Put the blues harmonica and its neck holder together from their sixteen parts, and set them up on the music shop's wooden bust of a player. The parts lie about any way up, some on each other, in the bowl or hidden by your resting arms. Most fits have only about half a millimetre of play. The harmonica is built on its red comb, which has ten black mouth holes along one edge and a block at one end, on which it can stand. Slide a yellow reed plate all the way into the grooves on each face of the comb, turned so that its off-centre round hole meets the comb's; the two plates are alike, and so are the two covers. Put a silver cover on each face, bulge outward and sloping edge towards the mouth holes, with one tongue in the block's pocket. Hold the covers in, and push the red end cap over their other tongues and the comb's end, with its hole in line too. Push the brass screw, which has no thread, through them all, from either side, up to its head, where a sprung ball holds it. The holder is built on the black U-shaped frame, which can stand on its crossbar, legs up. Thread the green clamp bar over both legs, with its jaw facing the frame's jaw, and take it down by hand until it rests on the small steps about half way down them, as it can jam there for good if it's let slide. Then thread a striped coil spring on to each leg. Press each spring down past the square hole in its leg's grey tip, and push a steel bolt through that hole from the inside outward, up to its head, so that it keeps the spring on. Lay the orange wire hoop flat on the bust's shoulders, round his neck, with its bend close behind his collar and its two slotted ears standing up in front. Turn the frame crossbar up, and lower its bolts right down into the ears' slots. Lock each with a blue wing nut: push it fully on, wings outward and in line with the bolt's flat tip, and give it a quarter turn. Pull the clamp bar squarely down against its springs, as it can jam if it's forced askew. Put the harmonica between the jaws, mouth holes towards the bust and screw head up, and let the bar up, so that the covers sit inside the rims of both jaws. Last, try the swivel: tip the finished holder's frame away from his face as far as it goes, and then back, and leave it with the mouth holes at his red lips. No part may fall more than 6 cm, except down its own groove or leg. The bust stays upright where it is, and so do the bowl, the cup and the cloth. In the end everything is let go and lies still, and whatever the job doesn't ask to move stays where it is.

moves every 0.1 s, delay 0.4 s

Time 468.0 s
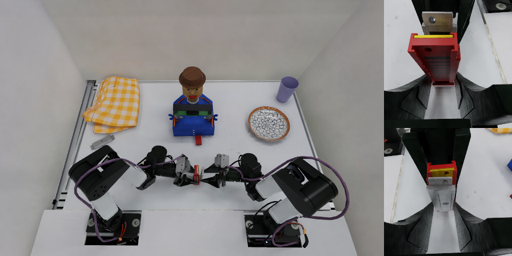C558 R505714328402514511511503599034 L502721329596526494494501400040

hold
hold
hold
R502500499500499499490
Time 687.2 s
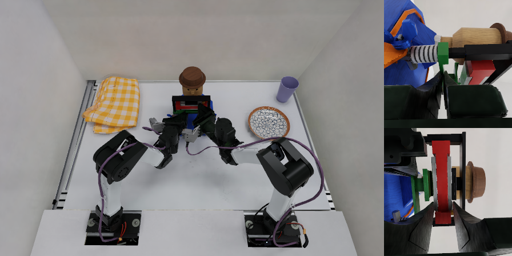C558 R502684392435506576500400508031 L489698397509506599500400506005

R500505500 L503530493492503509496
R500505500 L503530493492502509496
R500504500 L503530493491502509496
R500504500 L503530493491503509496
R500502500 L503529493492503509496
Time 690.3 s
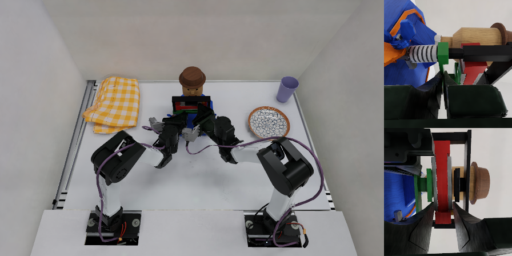C558 R502686393435509576498401511031 L489698397509507599501400507005

R500498498 L501489502
L501489502
L501490502
L501490502
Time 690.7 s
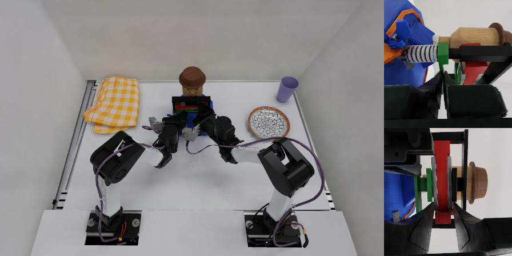C558 R502685393435508576499401510031 L489697397509507599501400507005

L501490502
L501492502
L501494501
L501495501
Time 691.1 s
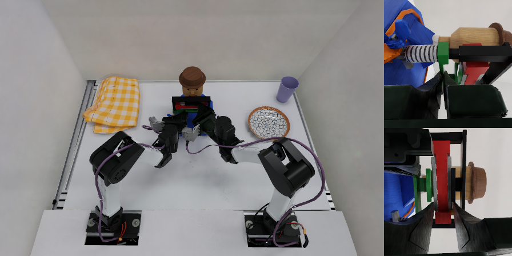C558 R502684393435508576499400510031 L489697397509507599501400507005

L501496501
L501496500
L501496500
L501496500
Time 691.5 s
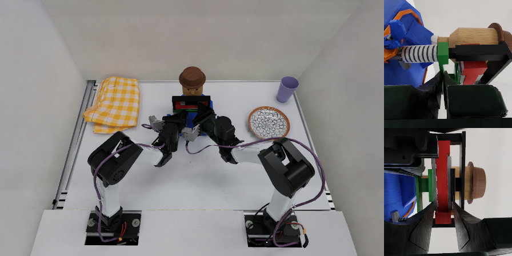C558 R502684393435508576499400510031 L489696397509508599502400508005

L501496500
L501496500
L501496500
L501496500
L501497500
L501497500
L501497500
L501497500
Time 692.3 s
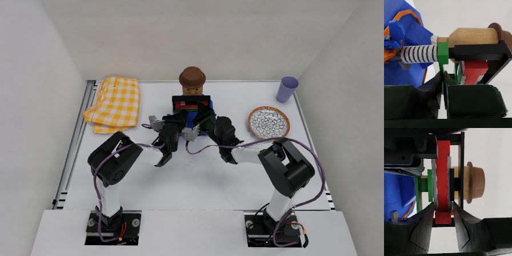C558 R502684393435507576500400509031 L489696397509508599503400508005

L501497500
hold
hold
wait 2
R500501500499500500514 L500498500501501499508
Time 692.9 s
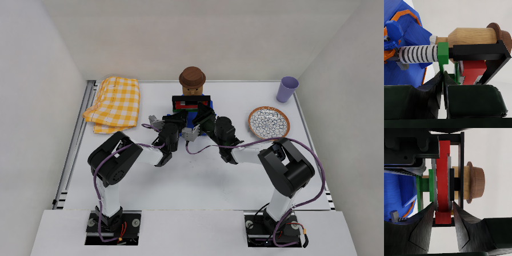C558 R502684393435507576500400509031 L489695397509507599502400507005

R500501500500500500510
R500501500500500500509
R500505500
R503505500
R505505499
R508505496
R510505493
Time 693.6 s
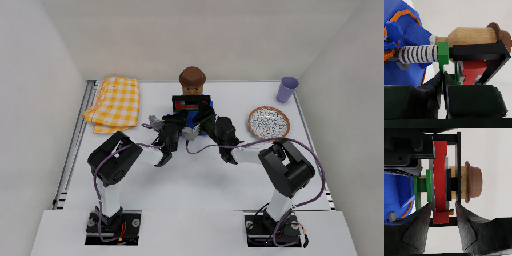C558 R502683393435506576501400508041 L489695397509507599502400507005

R514505489
R517505486
R522505480
R526511475496500497500
